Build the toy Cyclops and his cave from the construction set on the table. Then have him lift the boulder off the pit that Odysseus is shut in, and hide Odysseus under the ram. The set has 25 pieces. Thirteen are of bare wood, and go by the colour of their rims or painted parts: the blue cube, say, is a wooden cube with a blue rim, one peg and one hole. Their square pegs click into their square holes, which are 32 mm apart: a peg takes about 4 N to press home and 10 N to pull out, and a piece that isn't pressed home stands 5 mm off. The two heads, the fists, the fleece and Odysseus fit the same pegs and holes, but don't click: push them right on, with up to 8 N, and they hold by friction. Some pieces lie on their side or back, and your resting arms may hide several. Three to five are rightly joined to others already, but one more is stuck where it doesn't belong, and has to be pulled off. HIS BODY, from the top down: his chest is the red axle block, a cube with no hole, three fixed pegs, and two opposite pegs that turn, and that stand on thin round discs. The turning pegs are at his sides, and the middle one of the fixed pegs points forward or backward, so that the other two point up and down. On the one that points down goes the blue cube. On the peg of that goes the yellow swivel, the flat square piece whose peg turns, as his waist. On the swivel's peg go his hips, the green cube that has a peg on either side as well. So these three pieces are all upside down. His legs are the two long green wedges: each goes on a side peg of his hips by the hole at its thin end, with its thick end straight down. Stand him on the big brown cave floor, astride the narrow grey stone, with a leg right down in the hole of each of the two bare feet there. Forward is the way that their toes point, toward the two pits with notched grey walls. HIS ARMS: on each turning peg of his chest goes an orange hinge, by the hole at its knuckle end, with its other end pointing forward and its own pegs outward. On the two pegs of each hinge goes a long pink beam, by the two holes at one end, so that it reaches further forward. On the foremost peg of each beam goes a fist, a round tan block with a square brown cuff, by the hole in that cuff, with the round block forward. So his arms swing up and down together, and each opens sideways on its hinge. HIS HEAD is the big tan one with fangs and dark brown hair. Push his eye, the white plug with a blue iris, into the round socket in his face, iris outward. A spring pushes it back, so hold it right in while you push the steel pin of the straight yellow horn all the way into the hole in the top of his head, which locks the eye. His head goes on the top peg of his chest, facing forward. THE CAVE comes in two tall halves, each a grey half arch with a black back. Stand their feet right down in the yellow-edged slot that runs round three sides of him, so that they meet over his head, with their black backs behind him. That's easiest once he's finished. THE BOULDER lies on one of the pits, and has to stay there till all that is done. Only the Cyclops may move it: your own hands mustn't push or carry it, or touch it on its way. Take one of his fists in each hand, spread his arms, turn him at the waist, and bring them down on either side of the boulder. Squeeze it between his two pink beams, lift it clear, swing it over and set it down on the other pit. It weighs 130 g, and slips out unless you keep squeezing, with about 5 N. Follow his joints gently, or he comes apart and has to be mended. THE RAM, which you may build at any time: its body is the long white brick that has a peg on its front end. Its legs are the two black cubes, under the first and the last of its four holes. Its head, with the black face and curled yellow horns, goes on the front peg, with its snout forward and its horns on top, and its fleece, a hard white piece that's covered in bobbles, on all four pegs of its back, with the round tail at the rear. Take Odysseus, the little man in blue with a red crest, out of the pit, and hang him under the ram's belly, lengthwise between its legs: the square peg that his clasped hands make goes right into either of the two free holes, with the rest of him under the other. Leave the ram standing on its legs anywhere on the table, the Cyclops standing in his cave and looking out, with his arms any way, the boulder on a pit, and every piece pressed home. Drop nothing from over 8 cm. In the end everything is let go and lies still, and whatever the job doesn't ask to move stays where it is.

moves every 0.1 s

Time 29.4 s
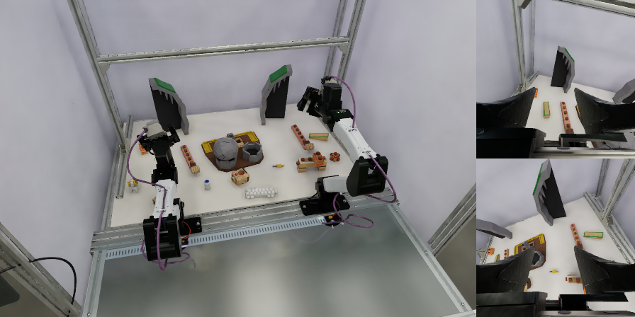C543 R571675519483527595594534507084 L419677483464473589593480531085

R500500491498499498500 L507501503495503497500
R500501482496498495500 L515501507489505494500
R500501473494496493500 L522500507485507492500
R501497469495496491500 L525496506484508491500
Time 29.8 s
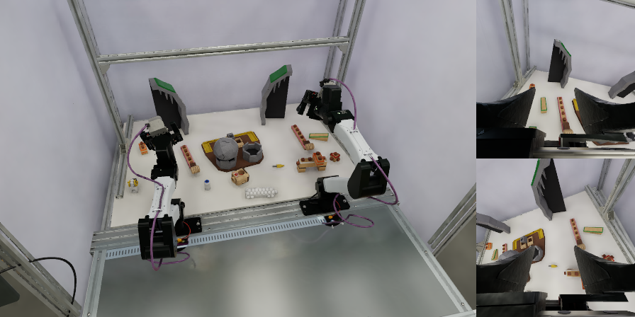C543 R571678514481533593595531508084 L424677485469482593594479527085

R503493468495496490500 L523502501481506491500
R504492467495497490500 L521509497479505491500
R505494467494497490500 L521511493478505492500
R506496466494497489500 L520511488478504493500
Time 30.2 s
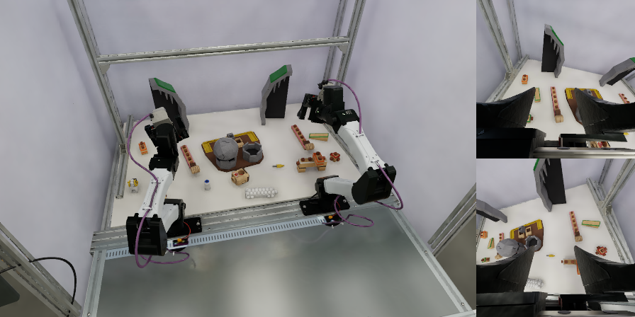C543 R570677505479539590596524512084 L431677484476501597594477524085

R507498466493498489500 L518511484477504495500
R508498466493498489500 L518510480477503496500
R509498467493498490500 L514509476478503497500
R510498468493499490500 L512509472478502498500
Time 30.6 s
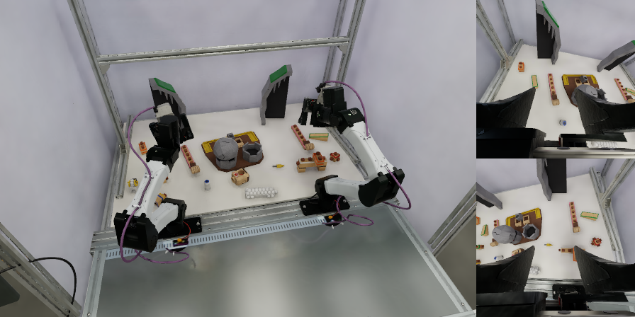C543 R570677496478547586597518515084 L437677480482518597595478522085

R510499470494499490500 L508508468478502500500
R510499471494500490500 L506507465478502501500
R512499474495502491500 L503506463479502503500
R514497476495503493500 L499506460479501504500
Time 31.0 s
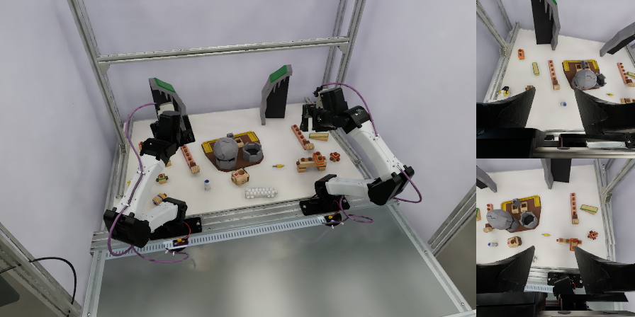C543 R570678487477553581597509522084 L441677472486536593596482521085

R514497481496505494500 L496505460480501505500
R514497485497506495500 L492504463482500505500
R512497488498505496500 L490504468485499505500
R511496492499505497500 L490504473488499505500
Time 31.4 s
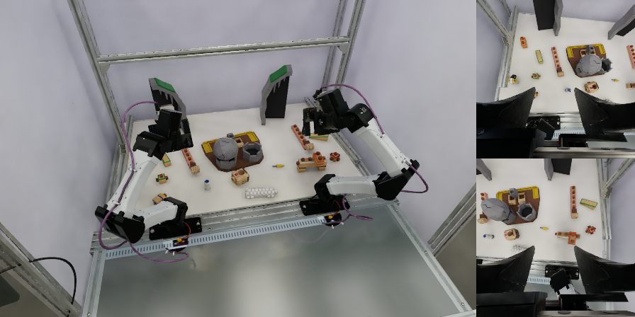C543 R571679480478558578597504525084 L440677460488550586598490519085

R512495496500506498500 L491502478490499505500
R510494498500506499500 L492500483492499504500
R508493498501505499500 L492499486494498504500
R506493498501504499500 L493498488495498503500
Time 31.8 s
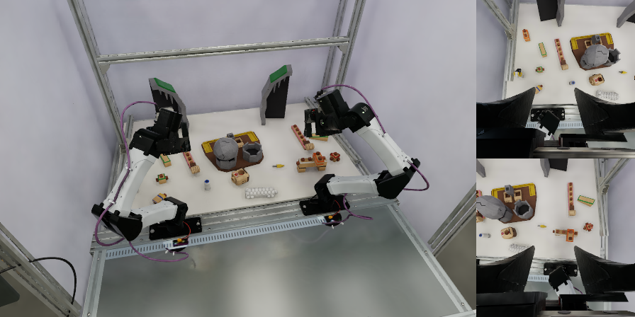C543 R573679479480560578597503523084 L439678455487556582598495518085

R505492498501504499500 L494497489496499503500
R507493499501505499500 L493496490496498502500
R507493500501505500500 L494496492497498502500
R507493501502505500500 L495497495498498502500
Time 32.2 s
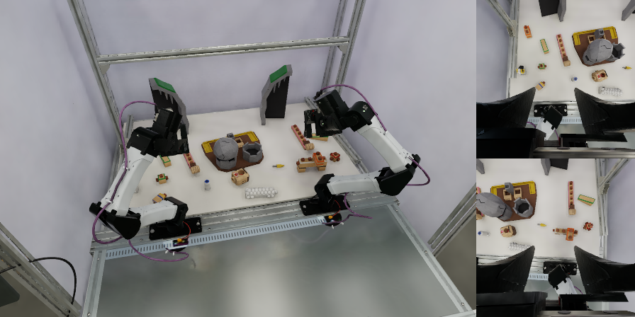C543 R573679478481561577597502523084 L438678452487559579598498518085

R506493502502505500500 L497497498
R506492502502504501500 L497497500
R505492502502504501500 L498496501
R505492502502504501500 L498495501
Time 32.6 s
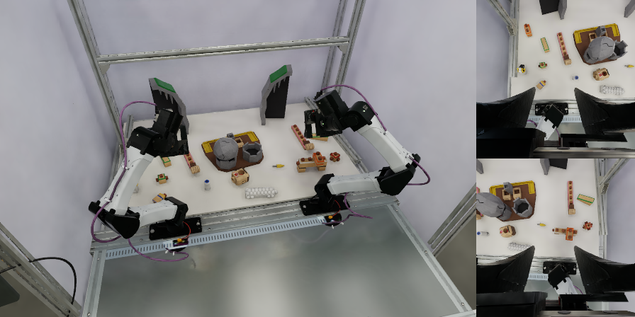C543 R573679478481561577597501523084 L438678452486560579598499518085

R504492502502503501500 L498495501
R504492502502504501500 L498495501
R504492502502503501500 L498495502
R504492502502503501500 L499495502
R505492502502504501500 L499495502
R504492502502503501500 L499495502
R504492502502503501500 L498495502
R504492502502503501500 L498495502
R504492502502503501500 L499495502
R504492502502503501500 L499495502
R504492502502503501500 L499495502
R504492502502503501500 L499495502
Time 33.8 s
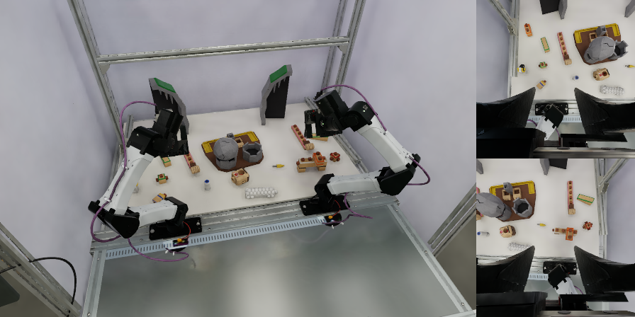C543 R573679478481561577597501523084 L438678451486560579598499518085

R504492502502503501500 L499495502
R504493502502503500500 L499495502
R503496502 L498495502
R502499501 L499495502
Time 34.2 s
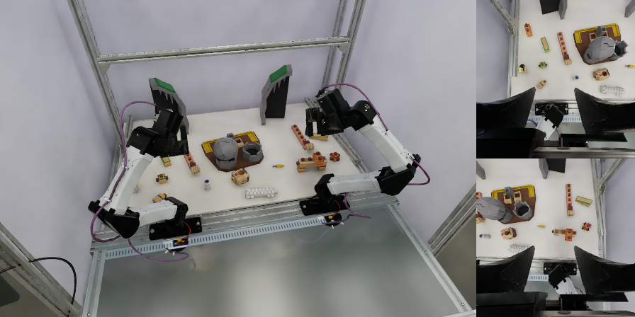C543 R574677478482559579598502521084 L438678451486560579598499518085

L499495502
L499495502
L498495502
L498495502
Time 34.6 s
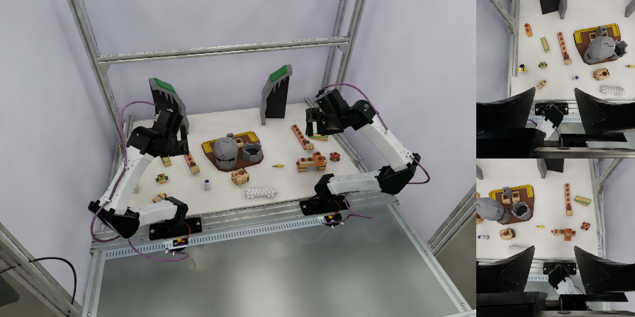C543 R574677478483559579598501520084 L438678451486560579598499518085

L499495502
L499495502
L499495502
L499495502
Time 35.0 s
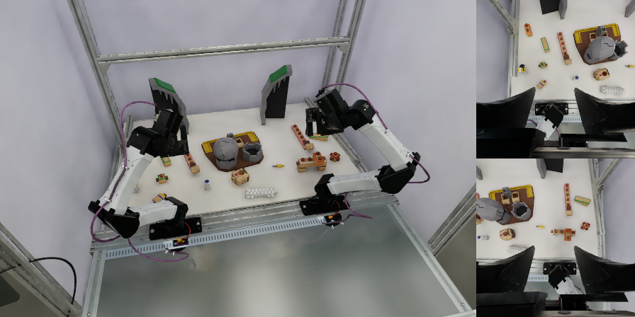C543 R574677478484559579598501519084 L438678451486560579598499518085

L499495502
R499508506494501495461 L499495502
R498515511488502489461 L499495502
R498523516482502485472 L499495501
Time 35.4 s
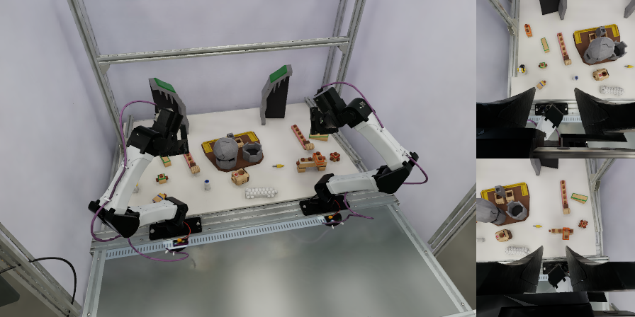C543 R575679481492564576599497514046 L438678452486560579598499518085

R495528517478499484500 L499497501
R498530515476496487500 L498499500
R501528514476496491500
R505528513475496494500
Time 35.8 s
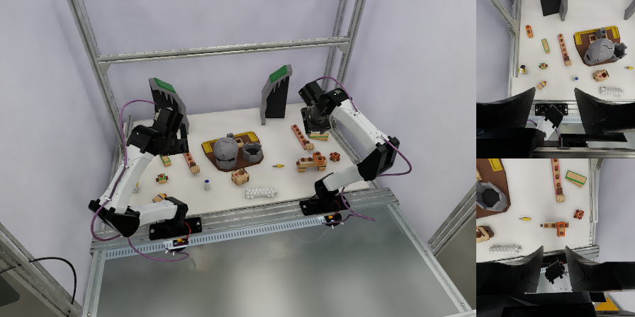C543 R576689488508581558598483510045 L437677452485559579598499519085

R506528512475496497500
R508530511473497500500
R510531510473497502500
R512531508473498506500
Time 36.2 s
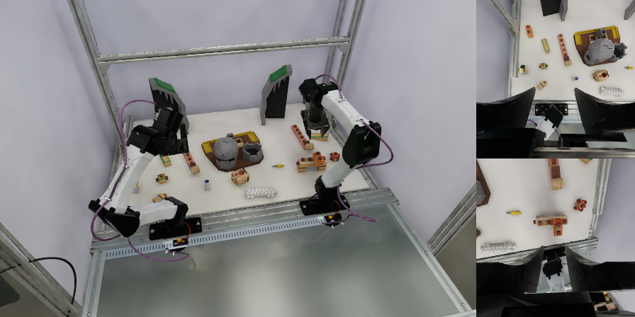C543 R580698494514593534598482510045 L437677452485559579598499519085

R513531507474498508500
R507521502482497508500
R505519500485496510500
R504516498488496510500
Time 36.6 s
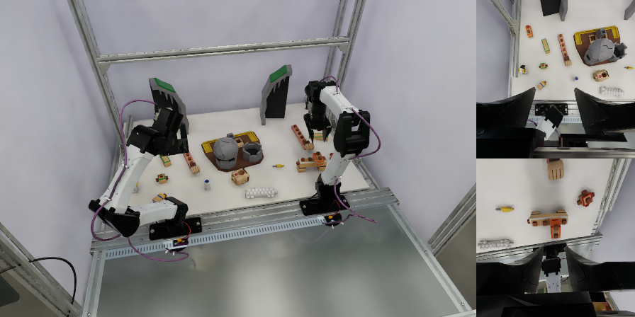C543 R584706497511598516599487510045 L437677452485559579598499519085

R505517499488498510500
R504514498490499508500
R500513497493497508500
R498511497496497507500
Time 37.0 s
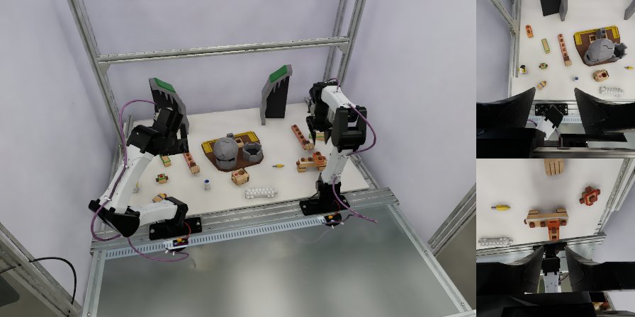C543 R587710498507600507599493510045 L437677452485559579598499519085

R499512497496498507500
R499515496495498506500
R499517494494498506500
R499517492494498506500
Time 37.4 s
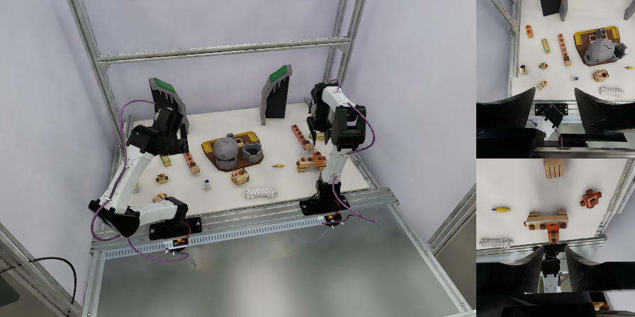C543 R588712499505600506599495509045 L437677452485559579598499519085

R499516492494499506500
R499514492495499505500
R498512493496498505500
R497509492496498505500
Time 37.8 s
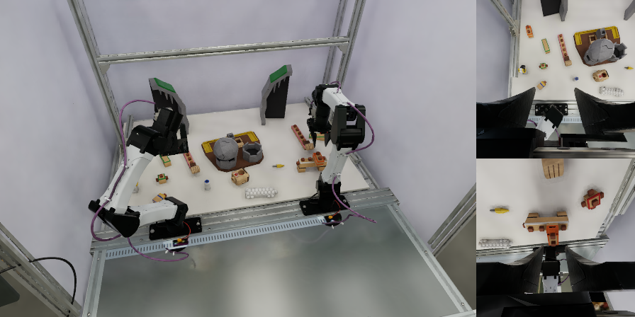C543 R588714499504600504600496509045 L437677452485559579598499519085

R497507492496498505500
R497507491496498505500
R497507491496498504500
R497507491496498504500
R498507491496498504500
R497507491496498504500
R497507491496498504500
R497507491496498504500
R498507490496498504500
R497507490496498504500
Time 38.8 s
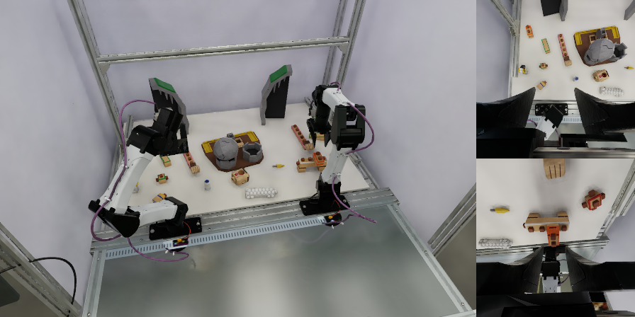C543 R588715499503600504599497510045 L437677452485559579598499519085

R498505491496499504500
R498503494497499503500
R498503494497499503500
R498503494497499503500
R498503494497499503500
R498503494498499503500
R498503494498499503500
R498503494498499503500
R498503494497499503500
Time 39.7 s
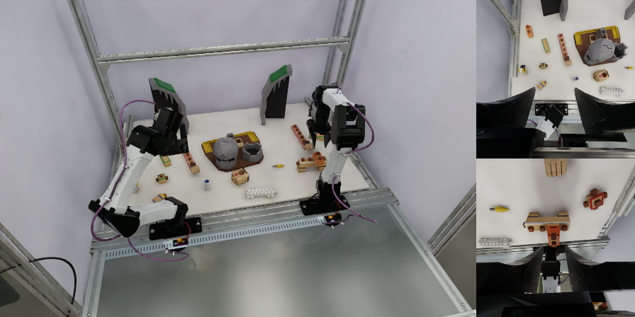C543 R588715499502600503599497510045 L437677452485559579598499519085

R499503494498499503500
R499503494498499502500
R499502494498499502500
R499502495
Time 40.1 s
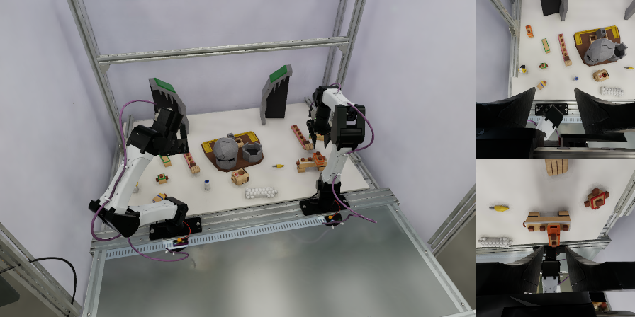C543 R588716498502600503599498510045 L437677452485559579598499519085

R499501496
R499501495
R499501495
R499501496
R499501496
R499501496
R499501496
R499501495
R499501496
R499501496
R499501497
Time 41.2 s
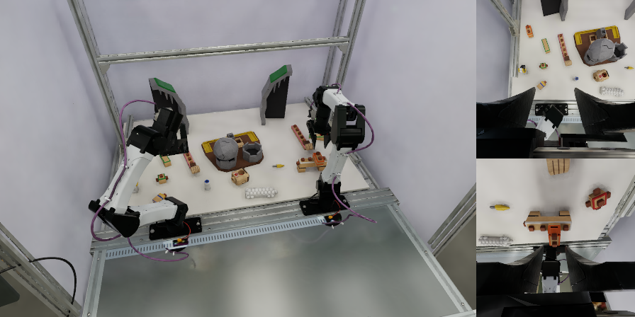C543 R587716498500600502599499511045 L437677452485559579598499519085

R499501497
R500507496
R500513496
R500518496
R500519499
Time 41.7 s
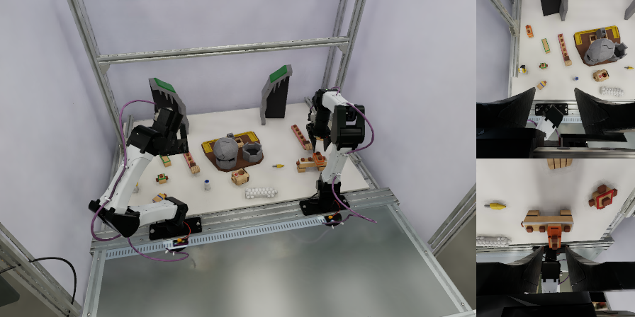C543 R588720496501600499599500511045 L437677452485559579598499519085

R500512502
R500511503
R500510504
R500511502
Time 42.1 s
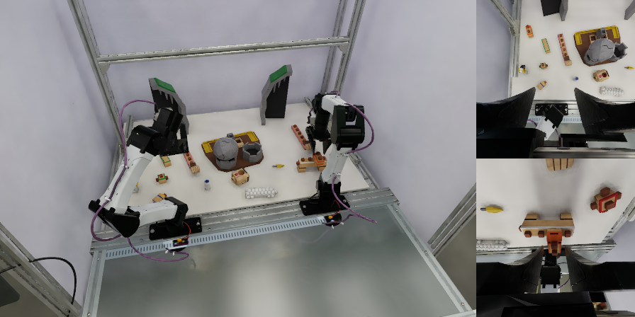C543 R588724496500600500599500511045 L437677452485559579598499519085

R500508501
R499507502
R499508501
R499510500
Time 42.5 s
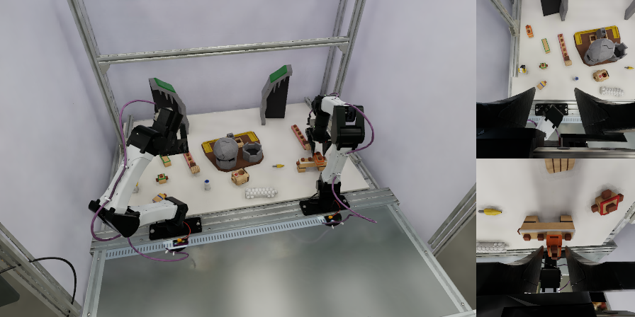C543 R588726497500600501599499511045 L437677452485559579598499519085

R499511500
R499508501
R500504501
R500502501
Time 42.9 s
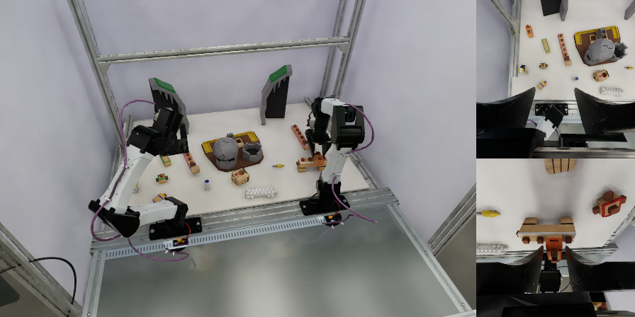C543 R588728497500600501599499511045 L437677452485559579598499519085

R500502500
R499502500
R499502500
R499502499
R500502499
R500502499
R500502499
R500502499
R500502499
R500501499
R499501499
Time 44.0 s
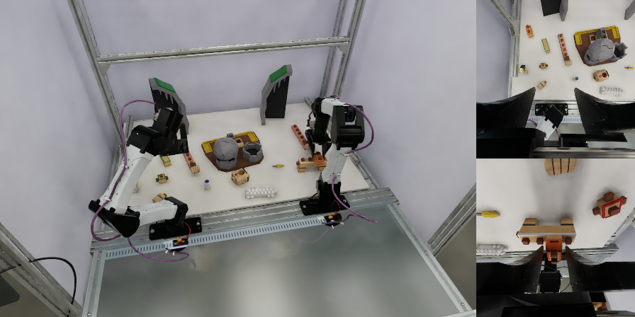C543 R588728497500600502599500511045 L437677452485559579598499519085

hold
hold
R500500499499500500460
R500500499499500500460
R500500499499500500468
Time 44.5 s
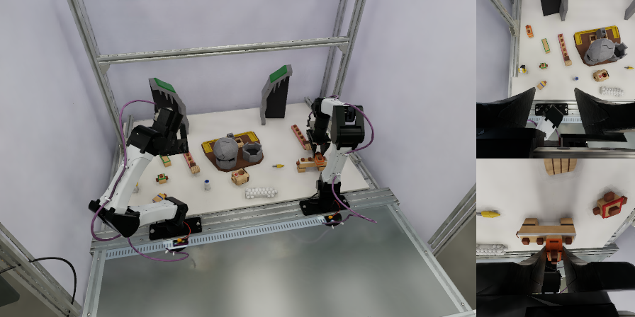C543 R588728497500600501599500511031 L437677452485559579598499519085

R499500499499500500469
R499500499499500500469
R500500500499500500469
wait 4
R498490500500499501490 L506501505500505499469
R496480500 L512503509499510499469
R490473500504496504490 L520504515500517498477
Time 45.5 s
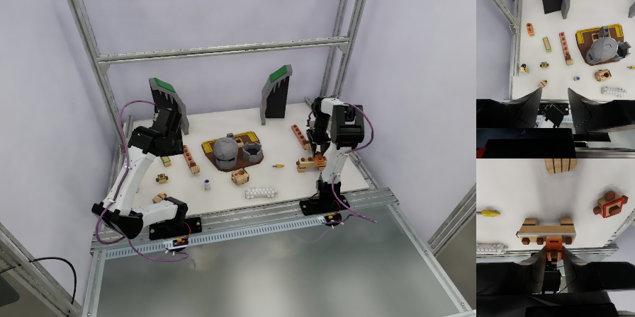C543 R587727497500600500599500511031 L437679452485561578598500519055

R486467500507494506490 L528501520502523497500
R478469499511491510490 L533499524504527497500
R472469498515488513490 L535496525505529497500
R466470499518486516490 L537495527506531497500
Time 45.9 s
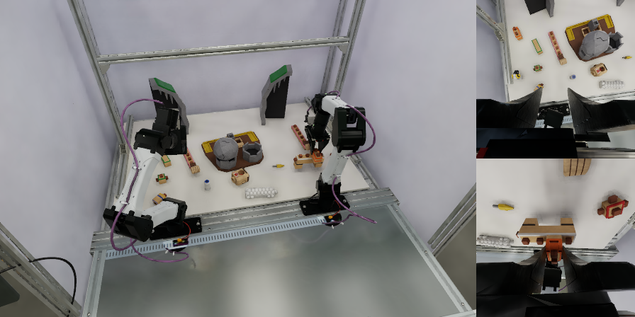C543 R583721496491599507598507518031 L442681457498562578600499502055

R463474498519484518490 L537494527506531497500
R461479497519484519490 L537496529506531497500
R460483497519483519490 L538497529505532497500
R459482500520483520490 L537496528506532497500
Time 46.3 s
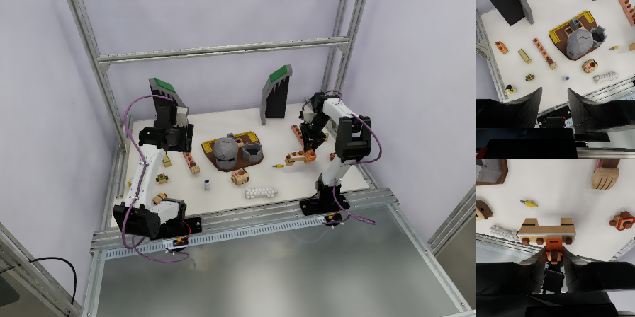C543 R574717494474595517592519533031 L449682463517562577598498480055

R458480503521483521490 L537495527506532496500
R458478504522483521490 L537495526506532496500
R457478504523483522490 L537495525507531496500
R456477503523483522490 L537495525507531496500
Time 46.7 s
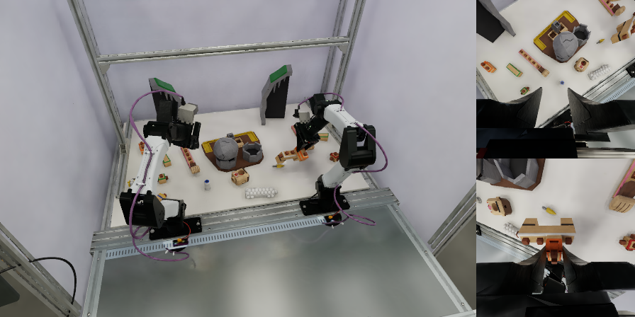C543 R564714492456586526583528549031 L457684470536561570590496457055

R456475504523482522490 L536495524507531496500
R455473505524482522490 L535494523507531495500
R455472505524482523490 L535494522507530495500
R455472504525482524490 L535491521508530495500
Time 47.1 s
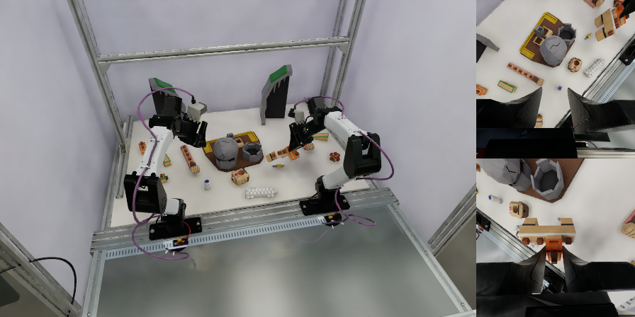C543 R554712491439573530570532564031 L464688477552562559578494437055

R455470504525482524490 L536487520509531494500
R455467504525482524490 L537484520510531494500
R455465504525482525490 L537482519510531493500
R456464503525482525490 L537483518510531493500
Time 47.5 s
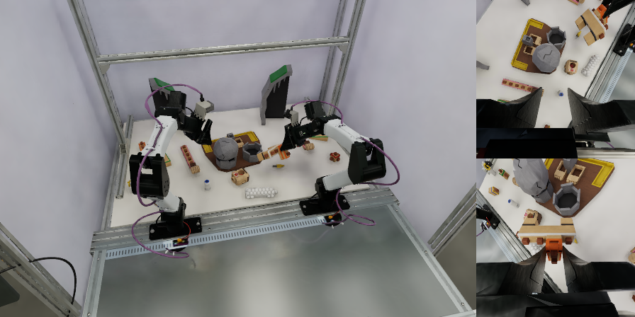C543 R546710490425559530556532577031 L470690483563562547564492424055

R456463502525483525490 L538484517509532493500
R457461501525483525490 L538487515508532493500
R459459500524483525490 L538488512507532493500
R462458499524484524490 L537489509506532493500
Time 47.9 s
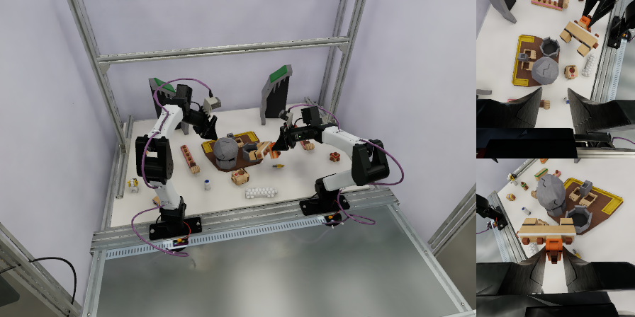C543 R535708490412539525537527589031 L478690492574559531542495409054

R464457499523485523490 L537490507505532492500
R465459497522485522490 L536491506504531492500
R468461497520486521490 L535492503502529492500
R476466498517489517490 L529491497501523492500
